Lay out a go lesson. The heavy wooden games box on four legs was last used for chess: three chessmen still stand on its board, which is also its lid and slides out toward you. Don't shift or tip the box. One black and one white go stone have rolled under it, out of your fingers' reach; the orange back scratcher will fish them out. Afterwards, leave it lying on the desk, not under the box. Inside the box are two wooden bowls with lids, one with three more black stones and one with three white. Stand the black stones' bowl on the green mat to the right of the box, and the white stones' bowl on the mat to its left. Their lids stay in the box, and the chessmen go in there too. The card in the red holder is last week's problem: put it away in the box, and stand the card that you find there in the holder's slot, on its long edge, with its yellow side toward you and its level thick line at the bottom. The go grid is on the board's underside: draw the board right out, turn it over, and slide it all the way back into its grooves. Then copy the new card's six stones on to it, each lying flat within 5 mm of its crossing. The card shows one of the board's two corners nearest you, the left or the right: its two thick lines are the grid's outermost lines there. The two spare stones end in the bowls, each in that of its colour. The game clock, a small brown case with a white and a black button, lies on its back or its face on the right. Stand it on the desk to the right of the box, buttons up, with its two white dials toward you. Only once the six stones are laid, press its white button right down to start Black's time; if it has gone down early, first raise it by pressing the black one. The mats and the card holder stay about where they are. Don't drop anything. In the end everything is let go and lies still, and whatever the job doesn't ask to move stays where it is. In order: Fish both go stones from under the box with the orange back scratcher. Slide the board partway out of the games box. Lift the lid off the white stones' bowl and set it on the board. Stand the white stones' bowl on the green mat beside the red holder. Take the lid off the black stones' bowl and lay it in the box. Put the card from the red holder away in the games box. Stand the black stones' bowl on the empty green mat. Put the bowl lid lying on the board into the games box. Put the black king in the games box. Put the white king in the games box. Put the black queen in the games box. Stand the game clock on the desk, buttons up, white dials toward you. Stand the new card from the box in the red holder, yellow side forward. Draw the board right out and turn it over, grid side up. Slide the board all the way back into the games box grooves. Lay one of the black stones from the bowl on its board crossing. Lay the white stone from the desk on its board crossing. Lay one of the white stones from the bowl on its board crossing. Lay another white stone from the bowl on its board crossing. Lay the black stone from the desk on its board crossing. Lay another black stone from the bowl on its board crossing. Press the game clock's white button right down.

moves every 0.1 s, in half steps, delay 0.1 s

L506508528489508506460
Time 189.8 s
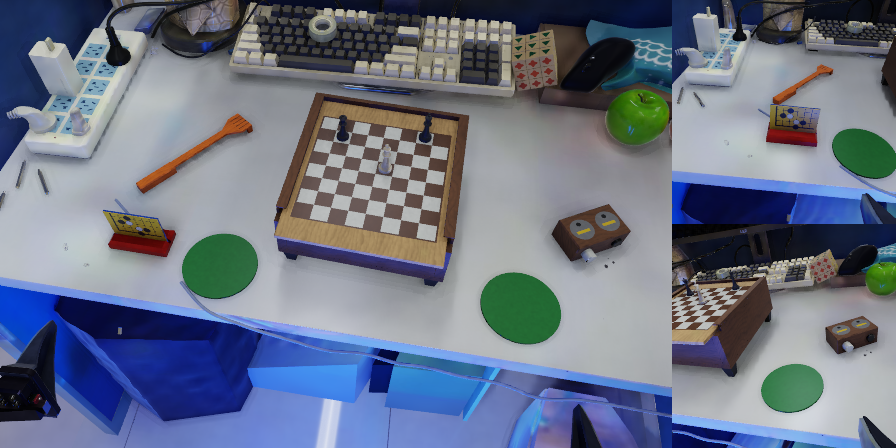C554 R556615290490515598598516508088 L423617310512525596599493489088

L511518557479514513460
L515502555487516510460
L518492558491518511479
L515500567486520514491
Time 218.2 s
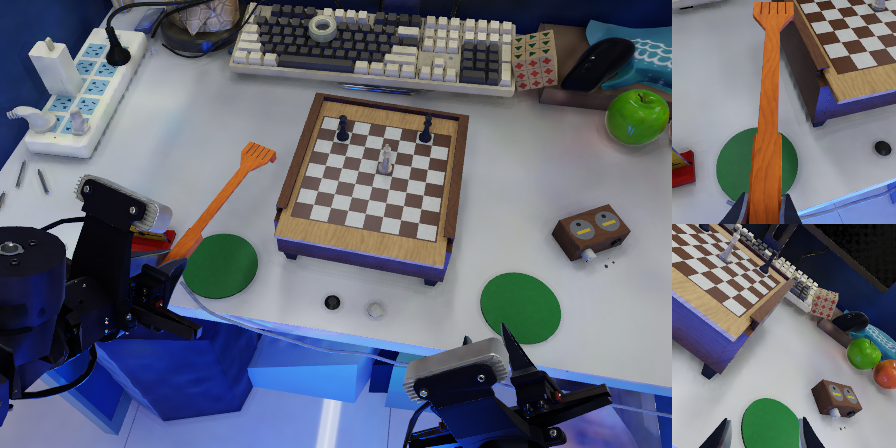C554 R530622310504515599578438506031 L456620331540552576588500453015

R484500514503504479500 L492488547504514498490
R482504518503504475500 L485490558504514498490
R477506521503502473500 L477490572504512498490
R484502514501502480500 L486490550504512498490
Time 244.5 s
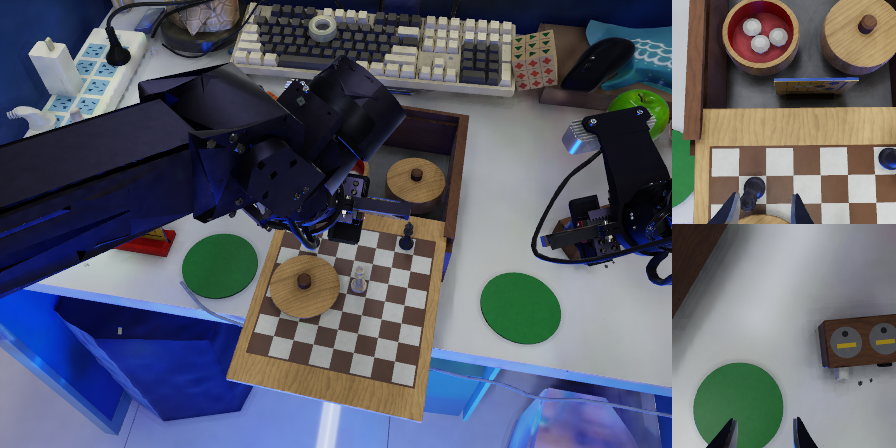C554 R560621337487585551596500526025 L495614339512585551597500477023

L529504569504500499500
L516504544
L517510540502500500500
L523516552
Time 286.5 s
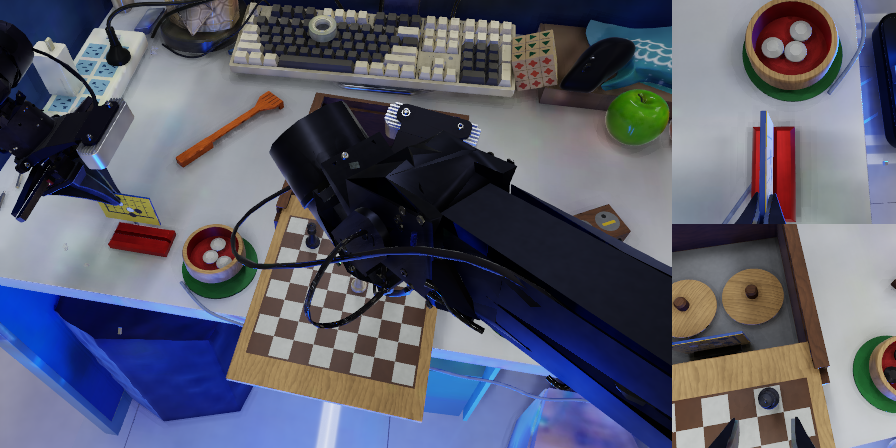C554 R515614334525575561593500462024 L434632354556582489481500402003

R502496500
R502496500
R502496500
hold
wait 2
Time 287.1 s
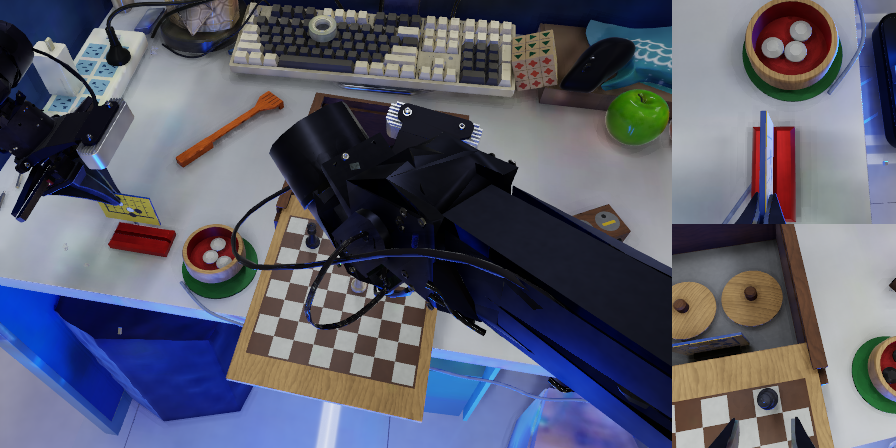C554 R515613334525575561592500462024 L434632354556582489481500402003

R499502504502500500500
R497506508
R500528516
R505548522
R504544516
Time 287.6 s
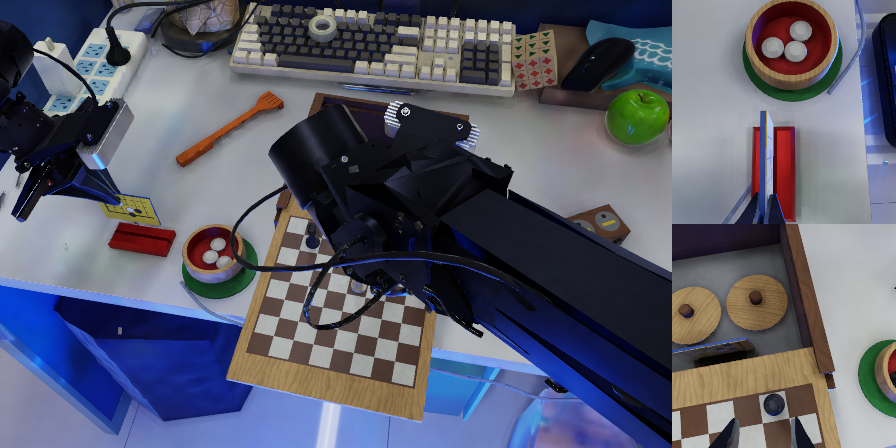C554 R515617336525574562592501462024 L434632354556582489481500402003

R504528512
R499522510
R499522506
R499522504
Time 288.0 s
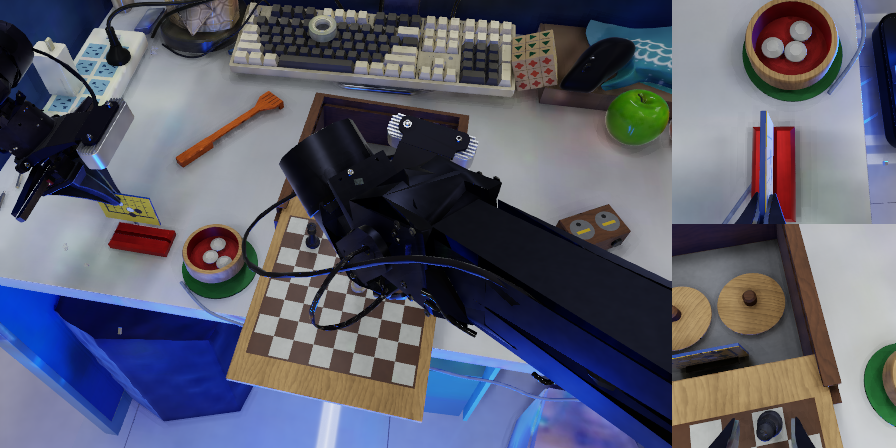C554 R516620338526573563592501461024 L434632354556582489481500402003

R498514502
R498512502
R498510500
R498510500
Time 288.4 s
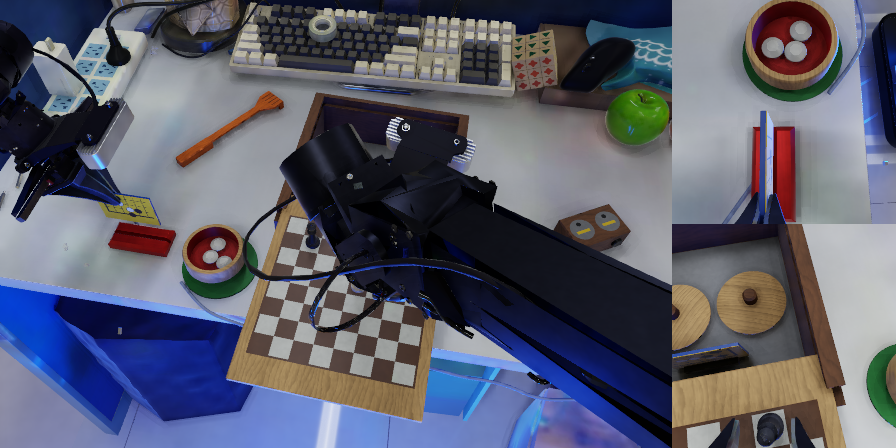C554 R516621338526573563592501461024 L434632354556582489481500402003

R498510500
R498510500
R498508500498498500476
R498504500500498500476
R500502500500498500488
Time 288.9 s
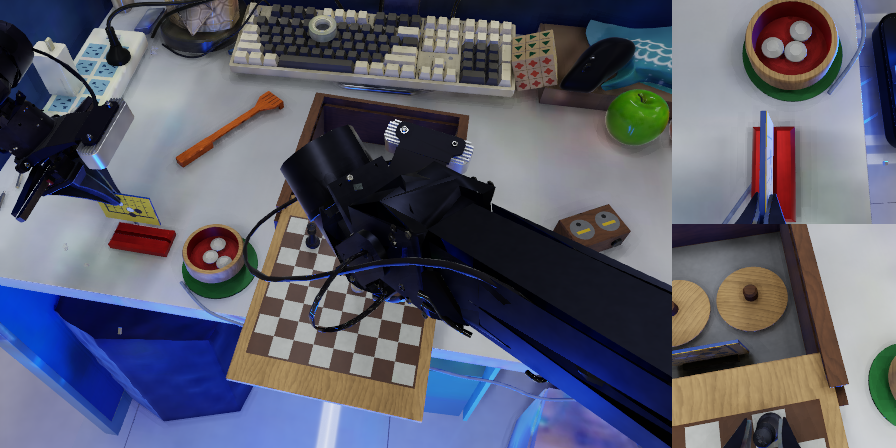C554 R516622338525574562593500462012 L434632354556582489481500402003

R500502500500500500490
R500502498500500500490
R500502498500500500490
R500490498
R500478498
R502462498
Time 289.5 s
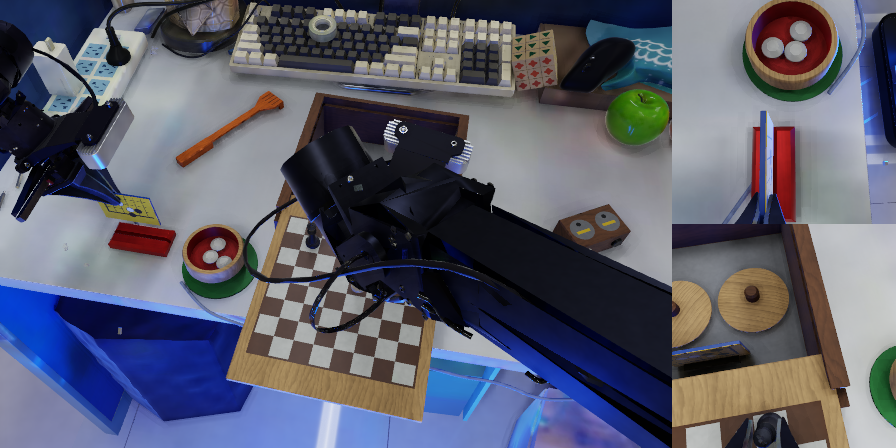C554 R516622338525574562593500463011 L434632354556582489481500402003

R502448500
R502460500
R502478498
R502490498
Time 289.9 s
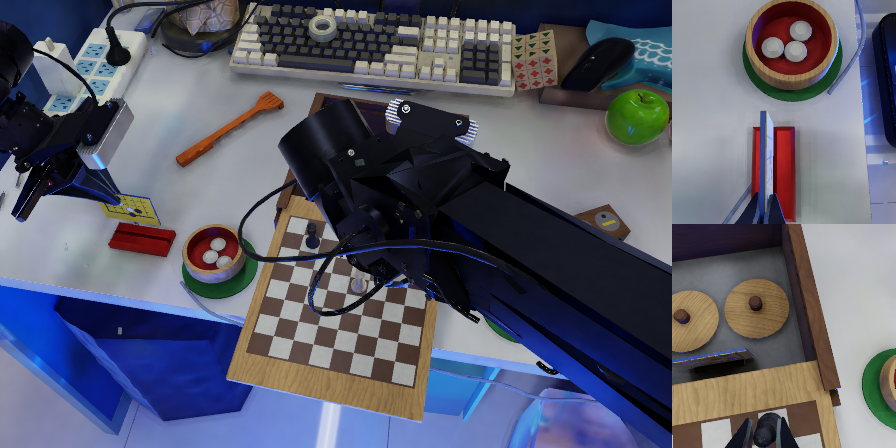C554 R516616338525574562593500463011 L434632354556582489481500402003

R500490500
R500490500
R502490502
R502492502
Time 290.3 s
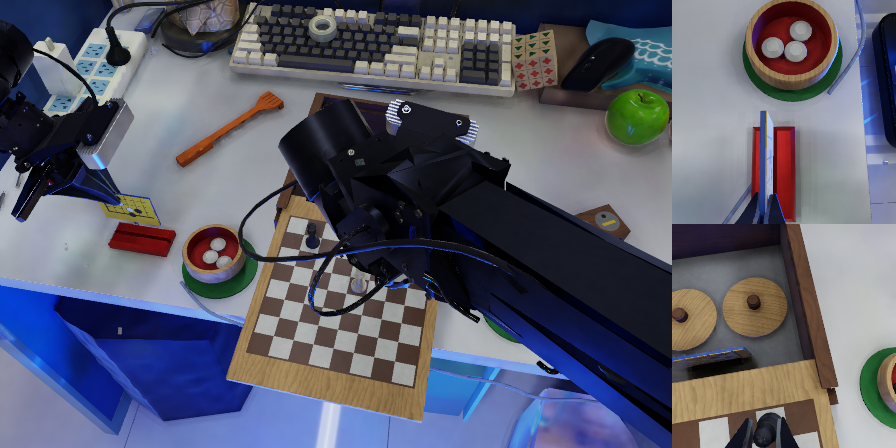C554 R516616338525574562593500463011 L434632354556582489481500402003

R500492502
R500494500
R502498500
hold
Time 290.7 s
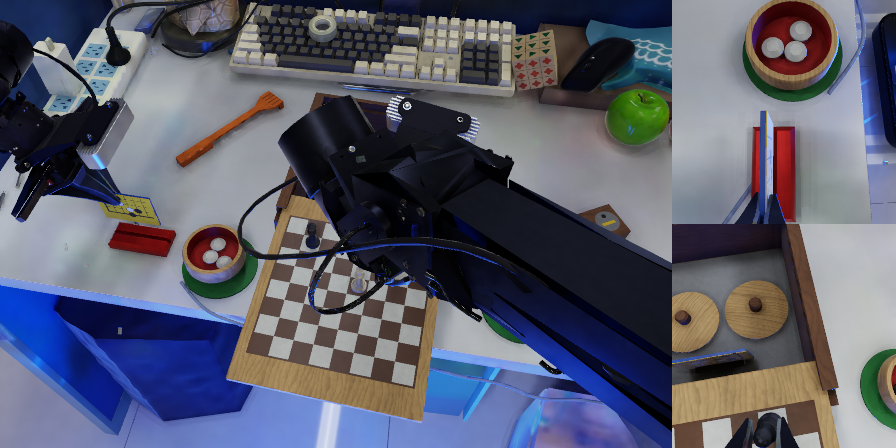C554 R516615338525574562593500463011 L434632354556582489481500402003

hold
hold
R496508529500490498490
R487514558500480498490
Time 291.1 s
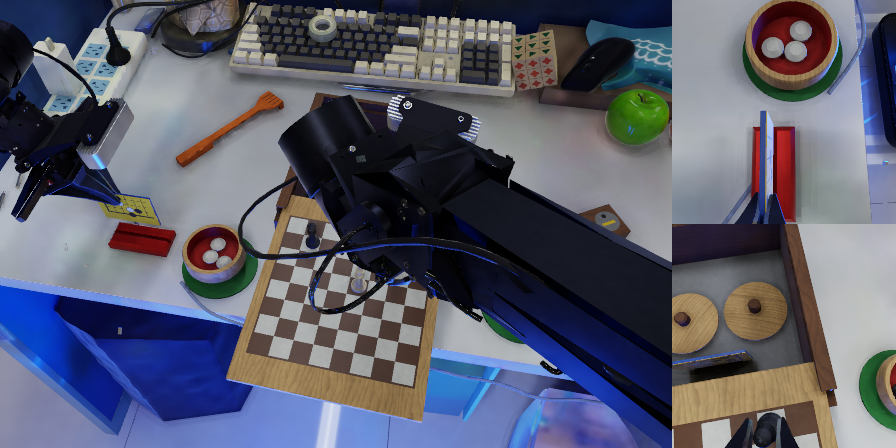C554 R516615339525574563593500464011 L434632354556582489481500402003

R480522577500474500490
R483520553498480500490
R478516551498478502490
R476516564500474502490
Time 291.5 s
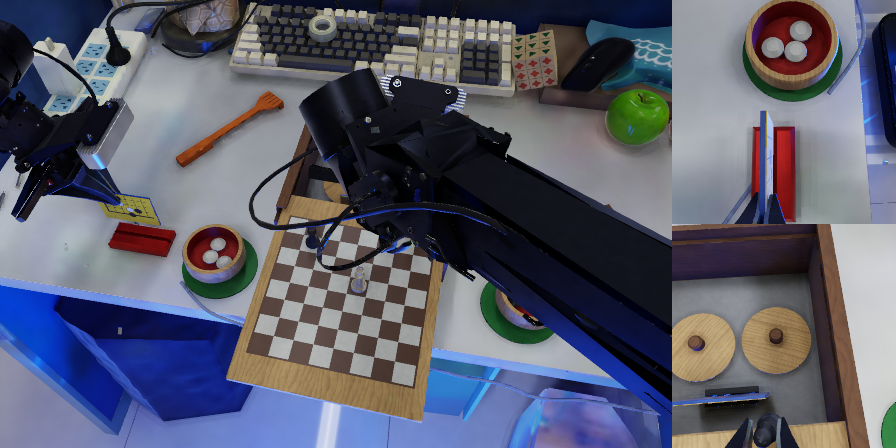C554 R515618351518574565597499474011 L434632354556582489481500402003

R472524576500470502490
R483520553500478500490
R481516553500478500490
R476514564500474502490
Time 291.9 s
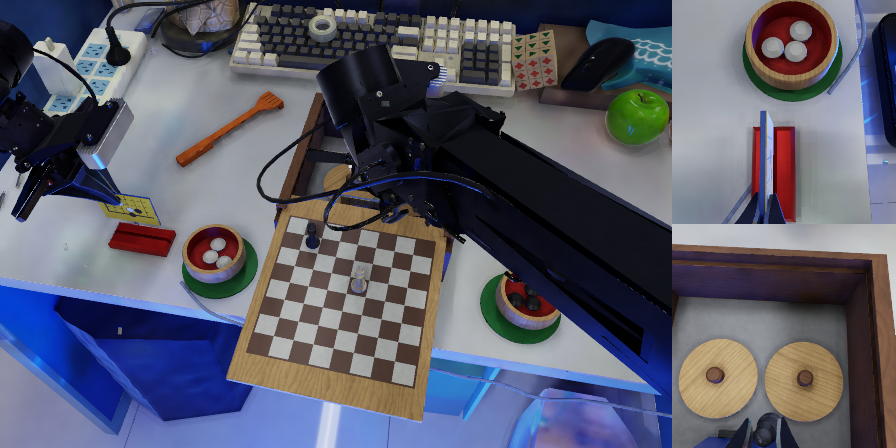C554 R513621361510574567599499486011 L434632354556582489481500402003

R473522574500470502490
R484520550498478500490
R482518549500478500490
R477518559500474500490
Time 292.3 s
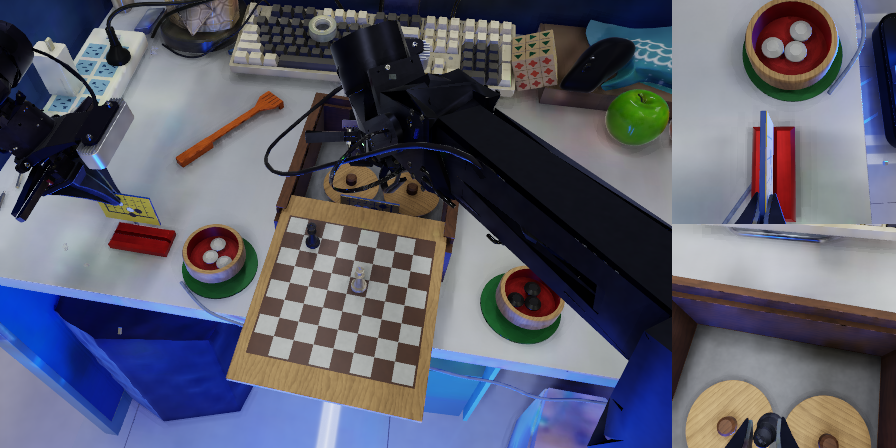C554 R510623374501573568600499500011 L434632354556582489481500402003

R473526570498470500490
R483526542496478501490
R491544525496484499490
R487556526498486500490
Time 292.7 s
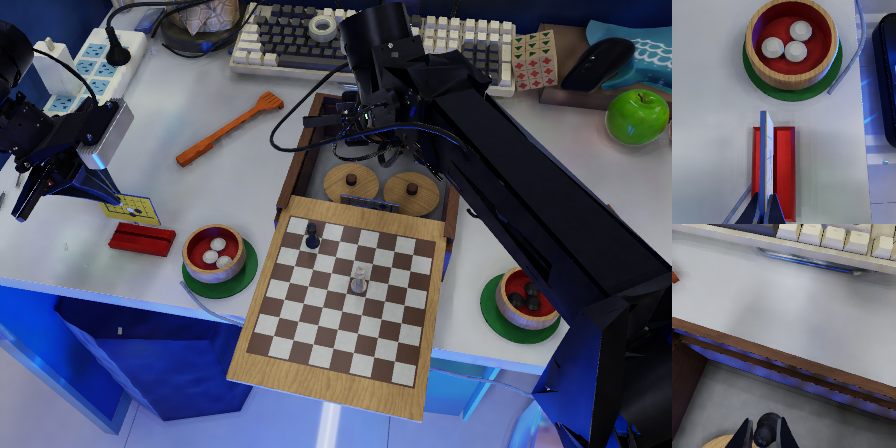C554 R508628384493574567599499511011 L434632354556582489481500402003

R482554518500488502490
R487542508500492502490
R489514507502494504490
R491504507502496504490
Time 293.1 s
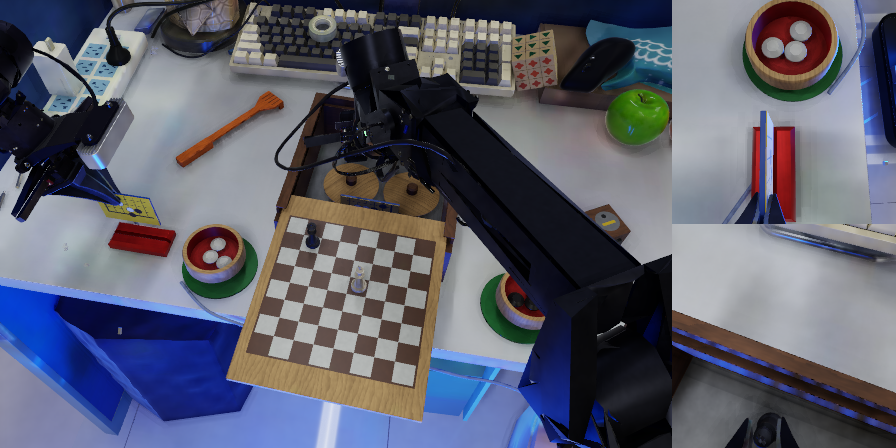C554 R507636385491574566599498515011 L434632354556582489481500402003

R490504503502496504490
R490506501
R492504501
R492496503
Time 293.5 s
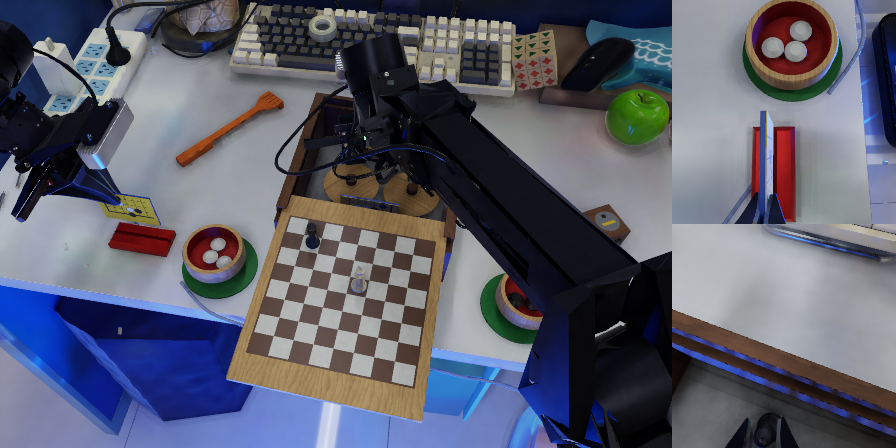C554 R507638385491574567599499515011 L434632354556582489481500402003

R492496501
R492496501
R492496501500496502514
R496496502500498502510
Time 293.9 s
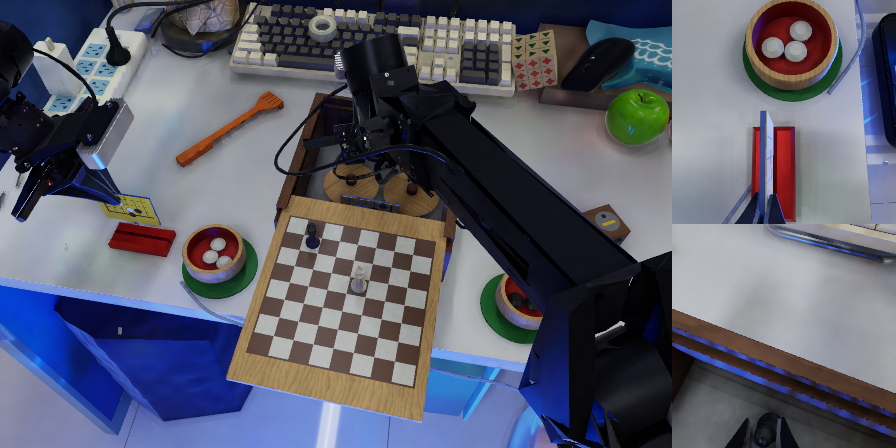C554 R506638385490574567599499516012 L434632354556582489481500402003

R498498502500498502507
hold
hold
hold
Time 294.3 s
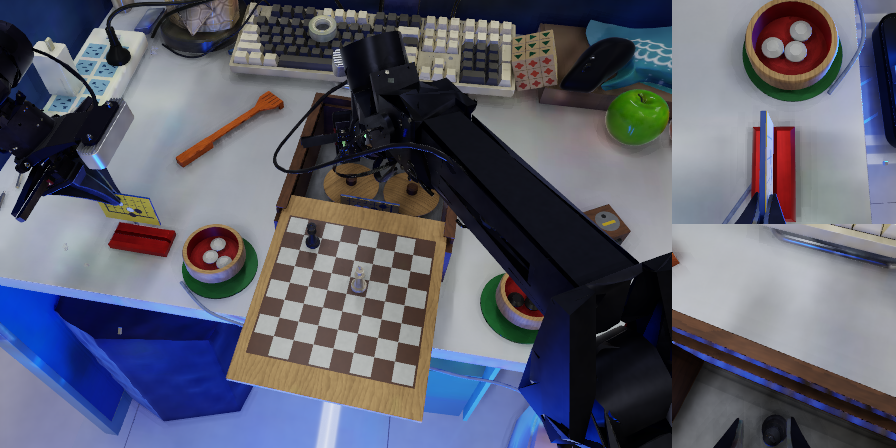C554 R505637385488574567598500517020 L434632354556582489481500402003

R500490500
R500478498
R501454474
R500440450496502499500
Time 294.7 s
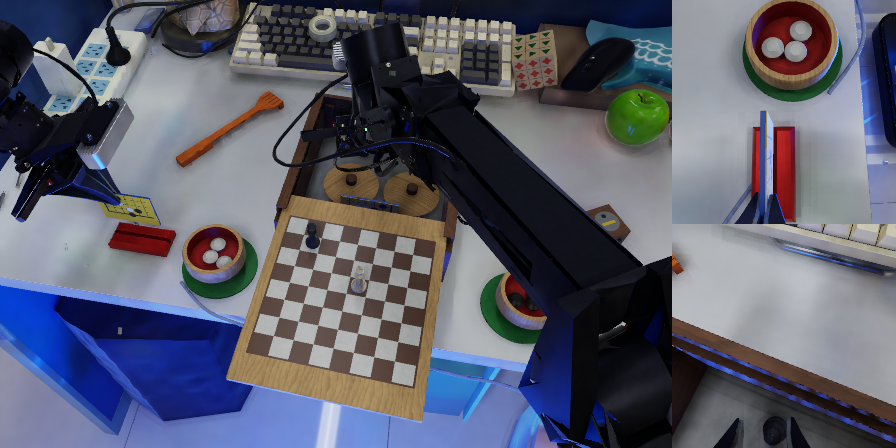C554 R506634384488574566598500517020 L434632354556582489481500402003

R500442436
R493458426
R492480424
R496486454
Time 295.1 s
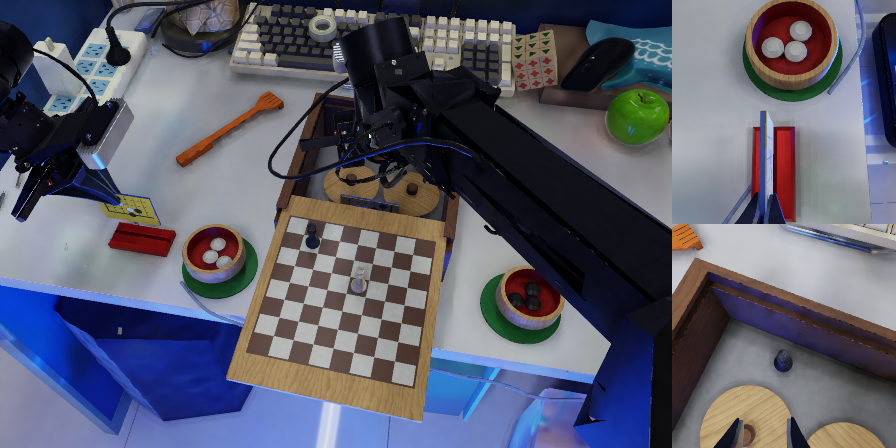C554 R506626372489575565598499518020 L434632354556582489481500402003

R496478456502504502506
R499478442500504502506
R499478428
R494480452
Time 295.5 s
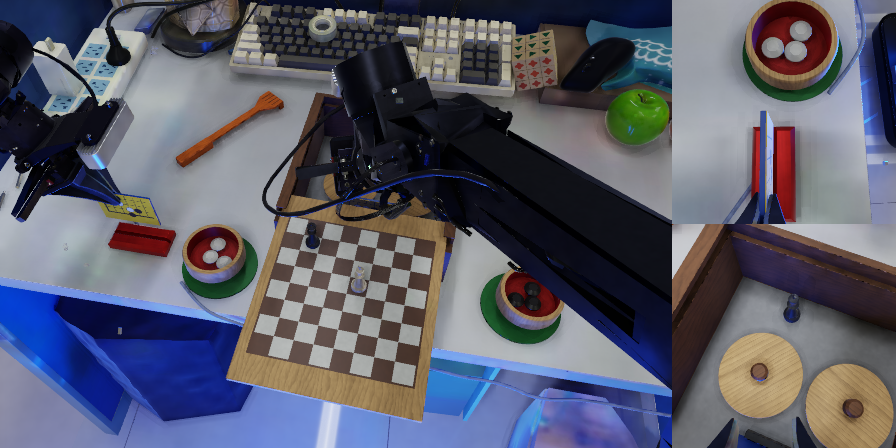C554 R505624361489576564599499517025 L434632354556582489481500402003

R496482452500502500500
R498486440
R500482425
R497484448
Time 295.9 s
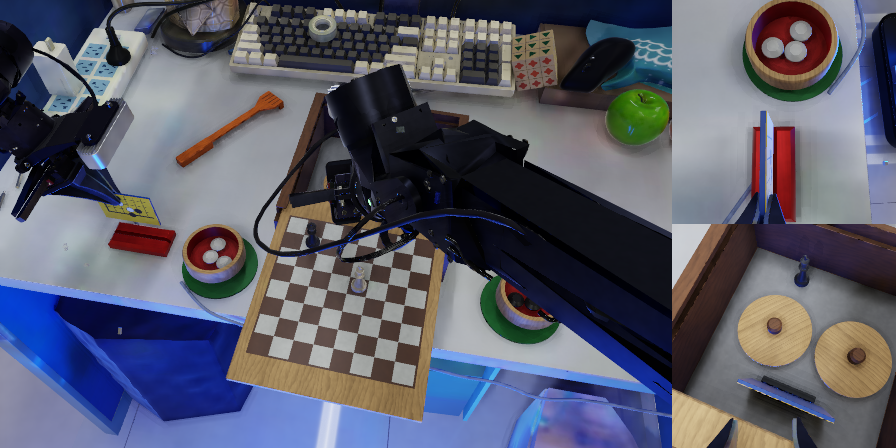C554 R504620347489576564598499518025 L434632354556582489481500402003

R498486452500504502500
R500488439
R501484431498506500500
R497486448
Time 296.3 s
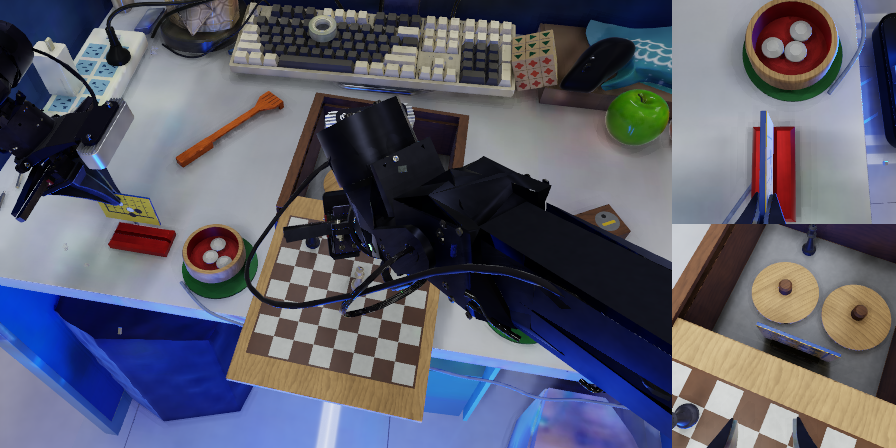C554 R504618338489576564598500517025 L434632354556582489481500402003

R503492457
R505496459
R505494461
R502494467498502498500
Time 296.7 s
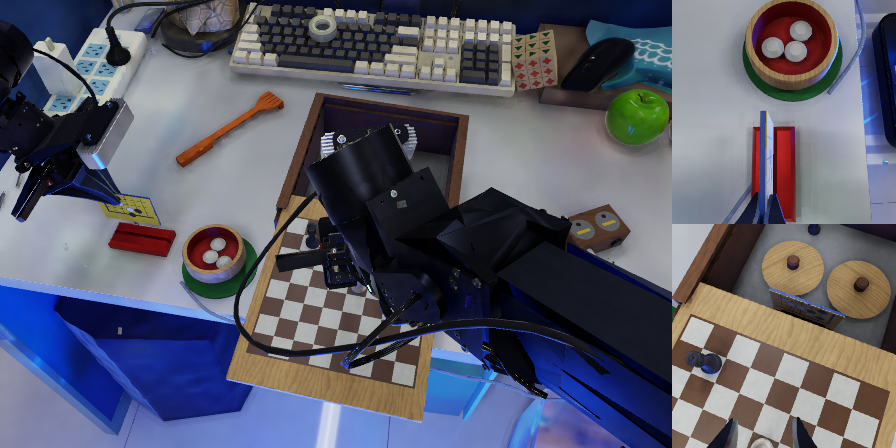C554 R503615329489576563599500517025 L434632354556582489481500402003

R503498473
R505500479
R504500481
R504500481
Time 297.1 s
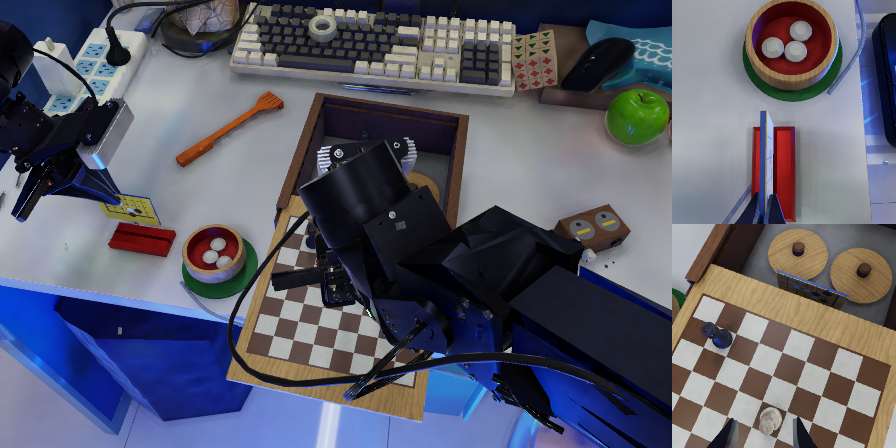C554 R503614325489577563599500517025 L434632354556582489481500402003

R504498481
R504500483
R505500489
R505502493
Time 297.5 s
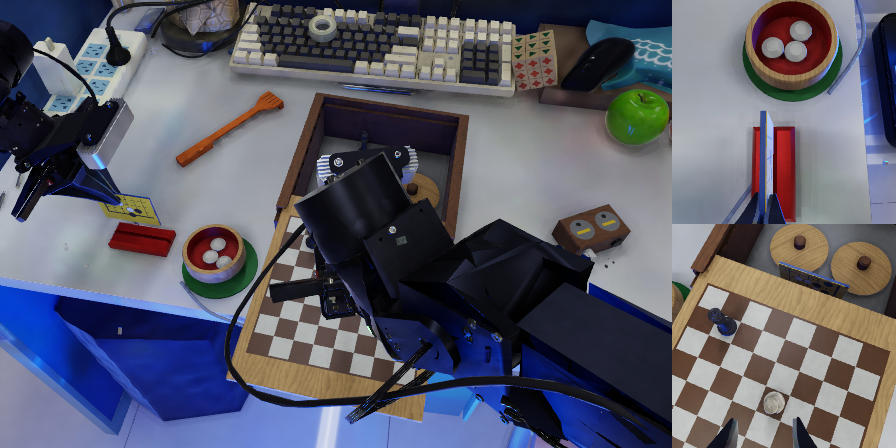C554 R503614323489577563599500517025 L434632354556582489481500402003

R506502497
R504502498
R504502498
R504502498
R504502498
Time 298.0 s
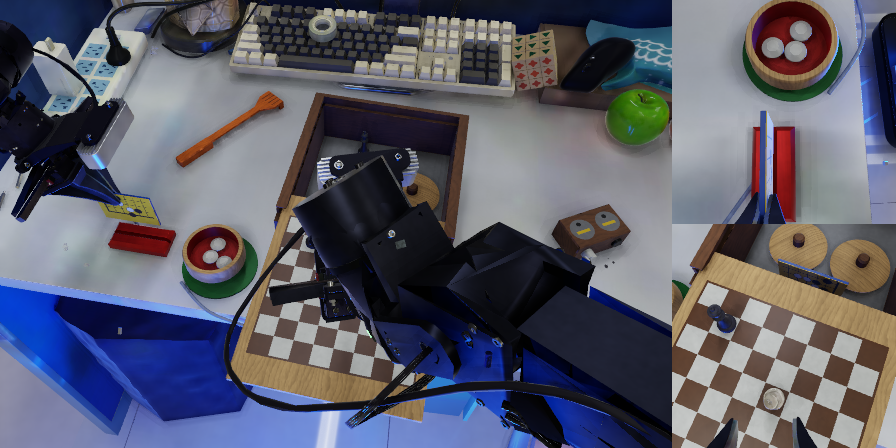C554 R503614322490577563599500516025 L434632354556582489481500402003

hold
hold
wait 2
R498524512
R497544523
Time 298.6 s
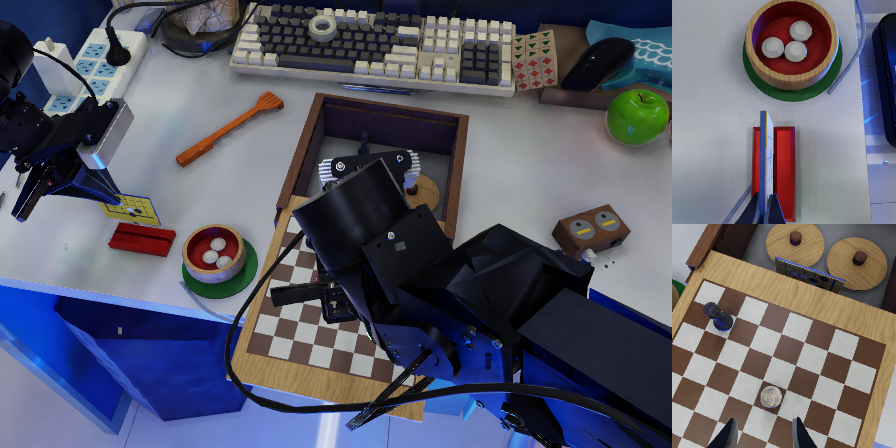C554 R503615322490577563599499516025 L434632354556582489481500402003

R495540521
R496526517
R492518513
R493518509
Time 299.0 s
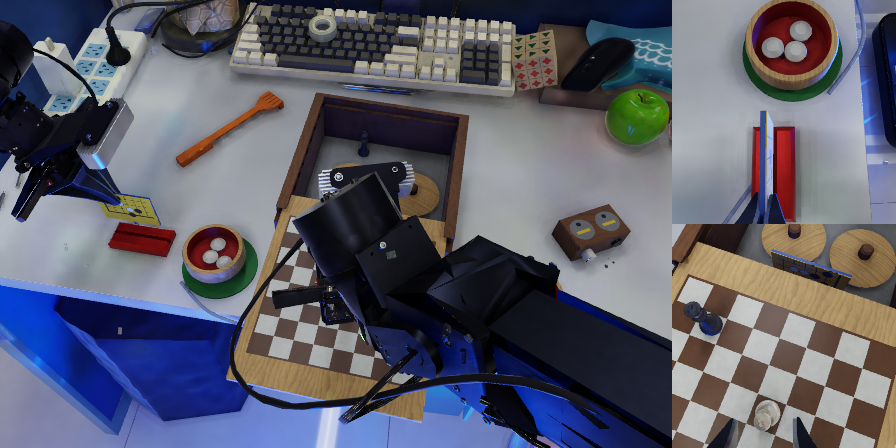C554 R503621325491577563599499515025 L434632354556582489481500402003

R495516507
R497508506
R497506504
R496504502
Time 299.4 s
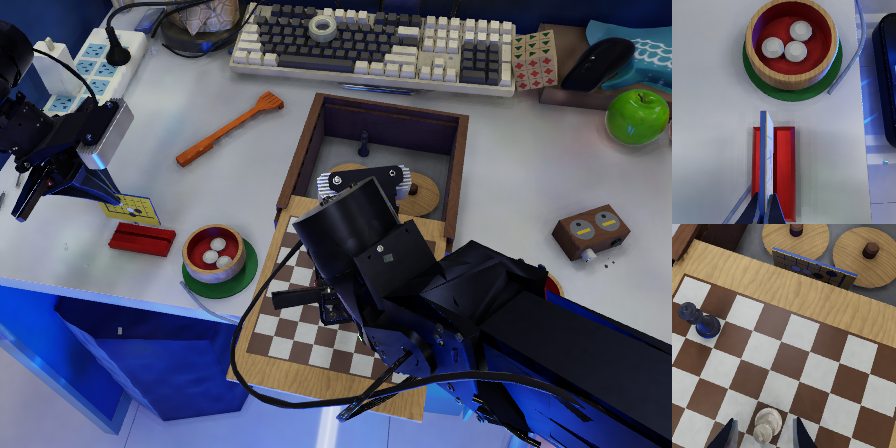C554 R503622325491577563599499515025 L434632354556582489481500402003

R496504502
R496506502
R496504502
R498502500498500500474
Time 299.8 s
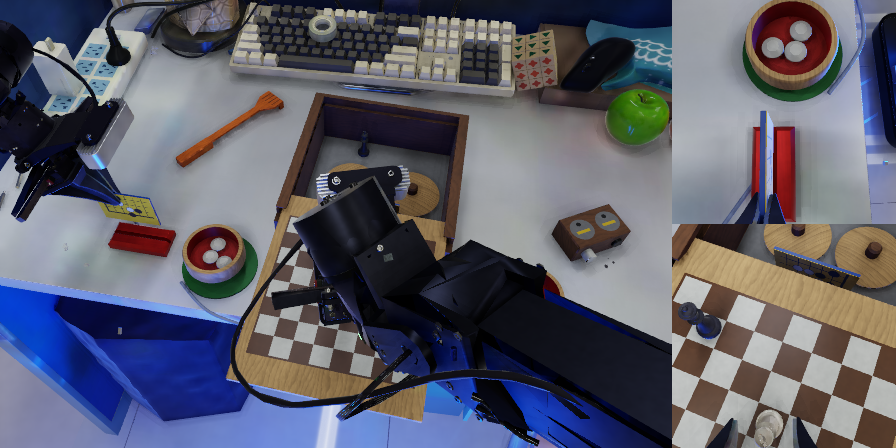C554 R502623325490577563599500516025 L434632354556582489481500402003

R500500500498500500474
R500500500500500500487
R500498500500502500490
R500498500500502500490
